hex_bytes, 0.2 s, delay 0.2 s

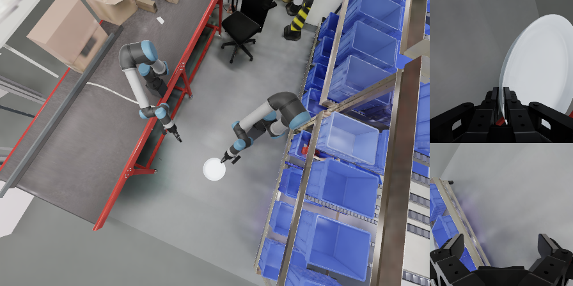R -307 1187 270, 32 80 -51, -43 60 67, 85. L 63 1220 77, -41 83 -37, -62 -55 -55, 6. Camera 1514, 0 98 19, 100 0 0

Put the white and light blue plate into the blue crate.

800800800800800800000AF67B66D480689472EFEA
